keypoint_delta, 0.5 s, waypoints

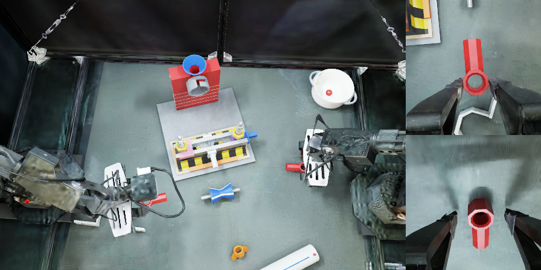R 284 923 254, 3 100 0, -7 0 -100, 51. L -138 803 137, 47 87 11, 22 0 -97, 27. Camera 943, 0 93 36, 100 0 0

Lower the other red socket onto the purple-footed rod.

R499504501501500494501500503 L500500500494500526506500474
